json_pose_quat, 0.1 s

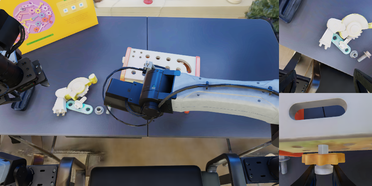R 212 14 121, 56 -3 -83, -22 -97 -12, 25. L 209 336 191, 16 -5 -99, 46 -88 12, 80. Camera -71 52 670, 48 -3 -88, -4 -100 1
{"right": {"position": [0.212, 0.014, 0.121], "rotation": [0.023, -0.949, 0.123, -0.291], "gripper": 0.025}, "left": {"position": [0.209, 0.336, 0.191], "rotation": [0.043, 0.967, 0.242, 0.072], "gripper": 0.080}}

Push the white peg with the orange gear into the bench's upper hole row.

{"right": {"position": [0.220, 0.015, 0.122], "rotation": [0.025, -0.954, 0.120, -0.274], "gripper": 0.000}, "left": {"position": [0.210, 0.335, 0.191]}}
